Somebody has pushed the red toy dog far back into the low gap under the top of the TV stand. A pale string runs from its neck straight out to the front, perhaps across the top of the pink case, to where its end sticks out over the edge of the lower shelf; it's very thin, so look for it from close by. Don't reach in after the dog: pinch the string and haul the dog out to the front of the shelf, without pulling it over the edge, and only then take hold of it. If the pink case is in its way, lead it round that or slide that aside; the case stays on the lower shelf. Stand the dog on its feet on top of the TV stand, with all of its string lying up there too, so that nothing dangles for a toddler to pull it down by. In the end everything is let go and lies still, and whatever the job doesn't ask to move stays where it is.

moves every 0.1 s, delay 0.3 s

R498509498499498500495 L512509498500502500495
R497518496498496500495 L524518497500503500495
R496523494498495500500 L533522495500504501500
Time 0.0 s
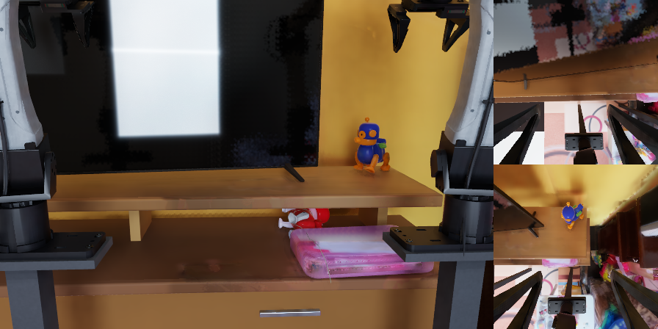C512 R588483451500589546600499504098 L411482445499589546600500503098

R495513494500495500500 L523512495
R494511494501494500500 L521512495502500501493
R494514494501493500500 L524516496503501501493
R493520493499491500500 L531522493502502501500
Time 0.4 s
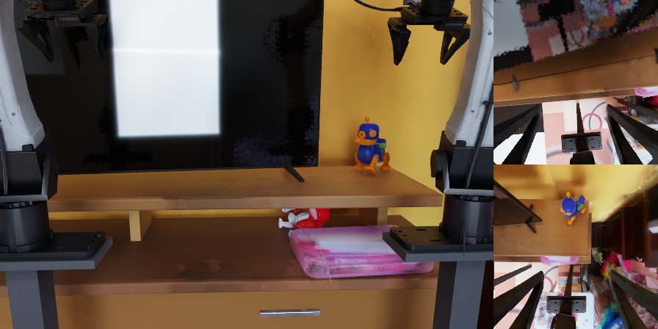C512 R588490450499591541600499505094 L420489444503590543600499496094

R493514495500493500500 L521515494
R493513495500492500491 L520514495502499501494
R493515494501492500491 L523516497504500501494
R492519493500492501500 L530521495503502500500
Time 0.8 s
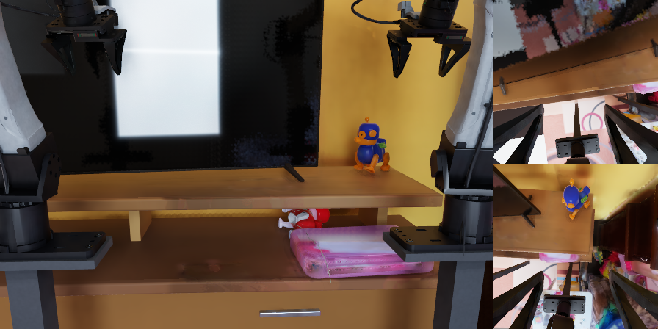C512 R587497448497592539600499510094 L429496442504590543600500491088

R493513495500493501500 L520515496
R493513495500493501500 L519515497503499500494
R493515496501492501500 L523517497504500500494
R492520493500491501500 L529522495504502500500
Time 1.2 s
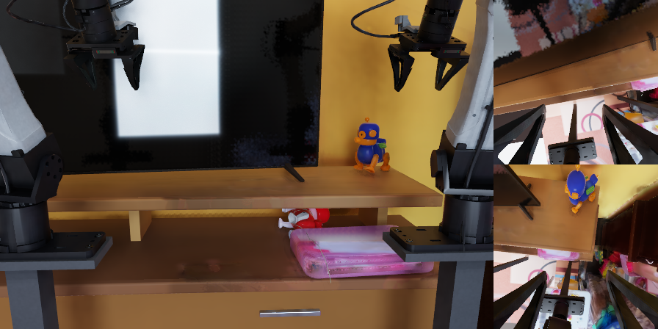C512 R586503446495593536599499514086 L438503441506590544599501486082

R493514495500493501500 L520515496503500500500
R493514495500493501492 L519515496503499500494
R493515496501492501492 L523516497505500500494
R492520493500491501500 L529523495504501500500
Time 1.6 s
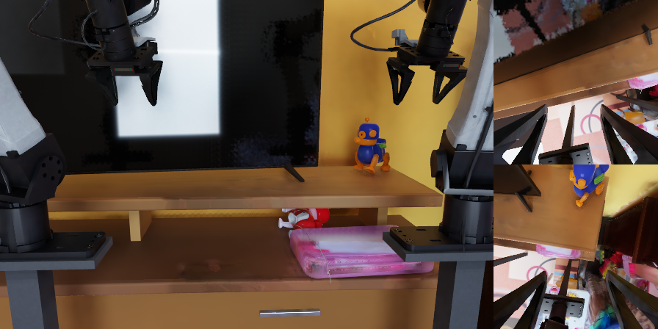C512 R585510444493594533598500520086 L448510440508589544598501482077

R493513495501493501500 L519517496503499501500
R493514495501493501495 L518518496503499501493
R492516495501492501495 L522521497504500501493
R491521493499491501500 L528526494504501501500
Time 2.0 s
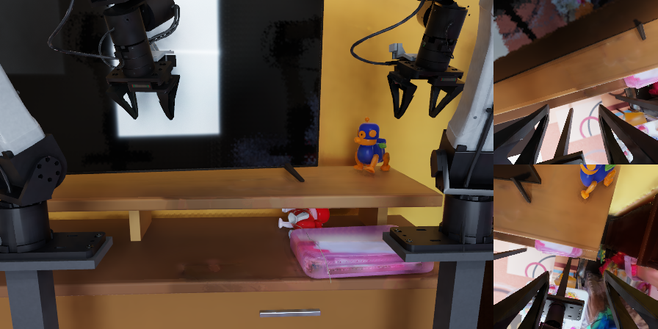C512 R584516442492595531597501524078 L457517438510588546597501477071

R492514495500492501500 L519520496
R492514495501492501495 L518519496503499501494
R492516495501492501495 L522520496505499500494
R491520493500491501500 L528526493505501500500
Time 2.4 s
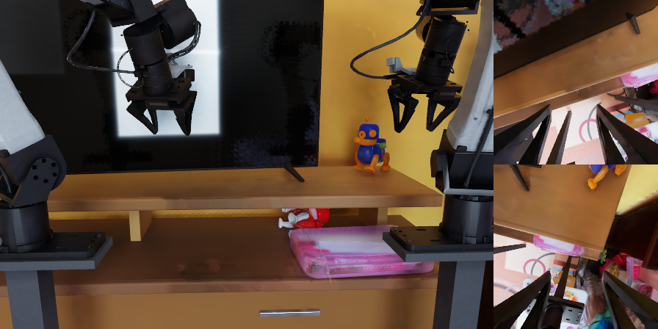C512 R583523440490596528596501529074 L465524436511587548596502474065

R492514495500492501500 L517521494503499501500
R491514495501492502495 L517520495504499501494
R491516495501492502495 L522520495506500500494
R490521492500491502500 L527526492506501500500
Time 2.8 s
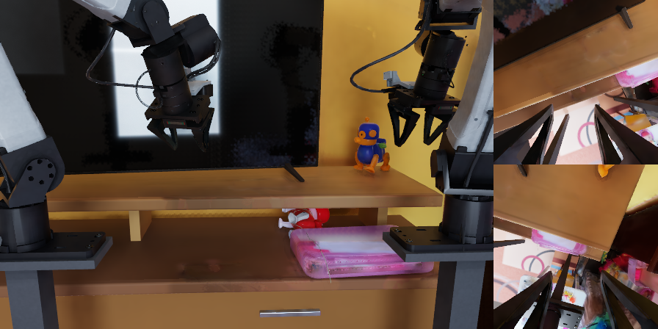C512 R582529437489596525594502534070 L474531434513585550596502471060

R492514495500492501500 L516521493504500501500
R492514495501492501495 L516520494505499501494
R492516495501492501495 L521520494506500499494
R491521491500491502500 L526526490506501500500
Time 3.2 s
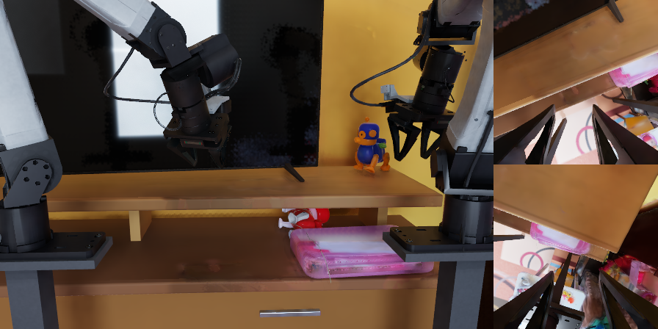C512 R581536435487597523592503539065 L483539431516583553595503467054

R492515494500492502500 L515521493505500501500
R492515495500492502500 L516520493506500500494
R491517495501492502500 L520520493507500499494
R490522491499491502500 L525526489507501499500
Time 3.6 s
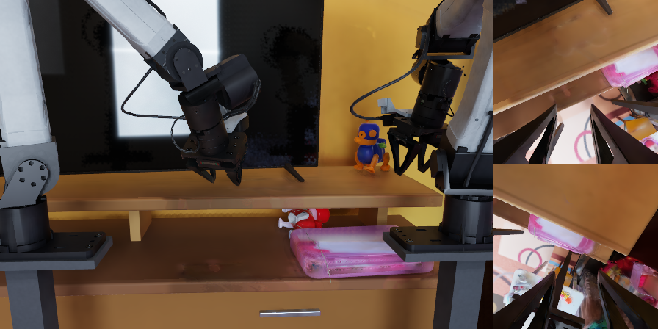C512 R580542433486597520590504543061 L491546428518581556593503465049

R491517492499492502500 L515520492505500500500
R492516493499492502491 L515519493506500499493
R492518492500492502491 L520520492508500498493
R491523489499491502500 L524527488508501499500
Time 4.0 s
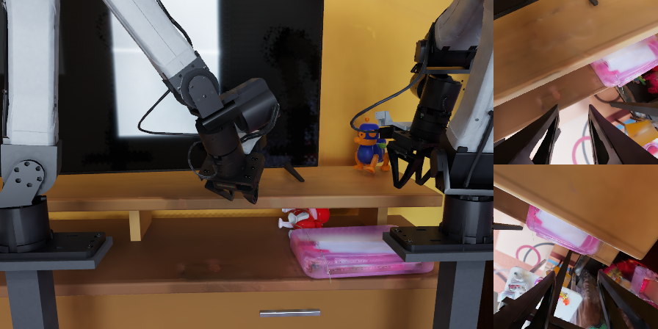C512 R579548430485597519587504548061 L500554425521578559592503462043

R492517491499493502500 L516519492506500499500
R492516492499492502500 L521514494507500497500
R491518492500492502500 L529512494509501494500
R490522489499491503500 L534519490509502494500
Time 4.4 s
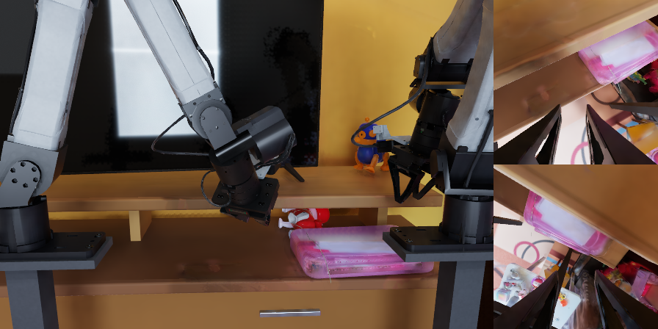C512 R578555427484597517585505553053 L506564421524575561591505459037

R492517490498493503500 L525513493508501496500
R492516491499492502500 L527511494508500495500
R492517492500492502500 L533511494509501493500
R491520489499491502500 L537515491509502493500
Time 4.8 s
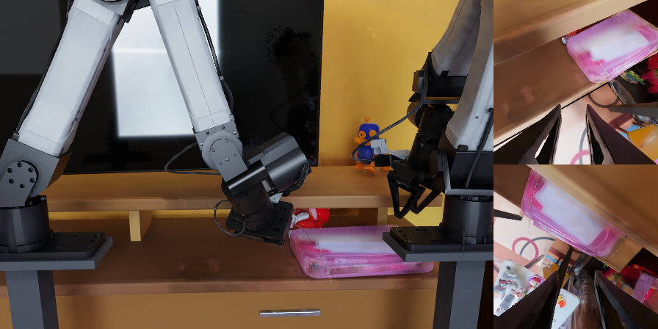C512 R577561425483598514582506557053 L513572417528571565590505456037

R492516490499493502500 L526512493508501495500
R492513491499493502500 L523508494508501495500
R493510493500494502500 L522505496507500495500
R493510493500494502500 L522506495507501496500
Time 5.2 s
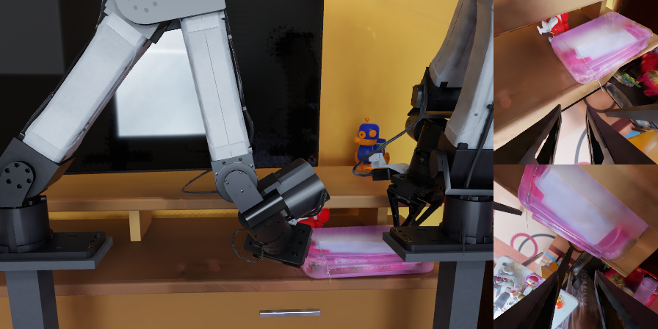C512 R576567422482598512579507561053 L521579414534565568588503454037

R494508494500494502500 L519505496506501496500
R494507495500495503500 L517503496506501497500
R494506496500495503500 L514501497505501497500
R494505497501496502500 L514500497505501497500
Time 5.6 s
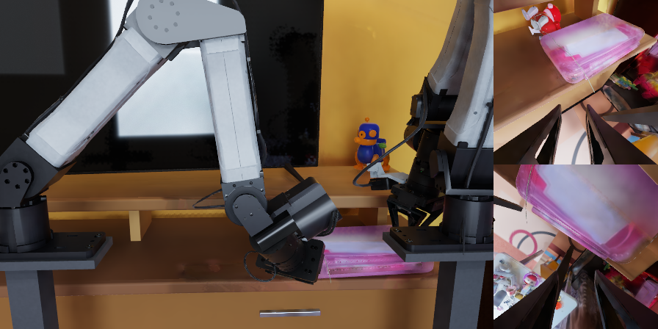C512 R575571420482598511577507564053 L527583412537561570588501452037

R495504497501496502500 L513500498505501498500
R495504497500496502500 L513501497505501498500
R495504497500496502500 L513501497505501498500
R495503498500497502500 L511499498504500498500
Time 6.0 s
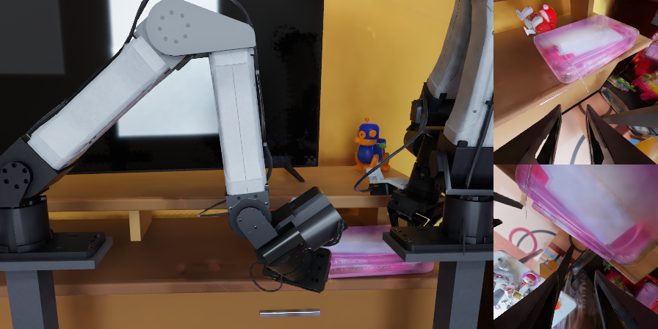C512 R574573419482598510575507566053 L529585411539559571587500451037

R495502498501497502500 L509497499504500498500
R495501499501497502500 L508496499503500498500
R495500499501497502500 L507496499503500498500
R496500500501497502500 L507496499503500499500
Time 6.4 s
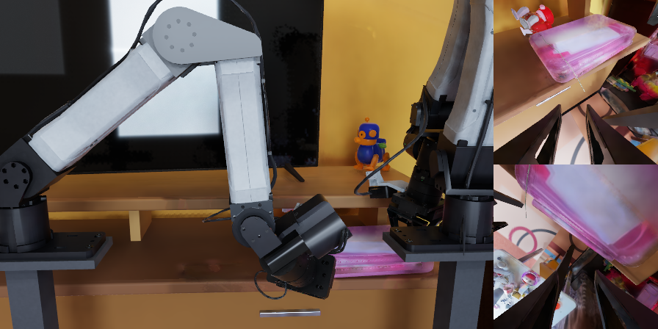C512 R574574418482598510574508567053 L531586410540557572587501451037

R496500500501497502500 L507497499503500499500
R496500500 L506497499
R497500500 L502498500
hold
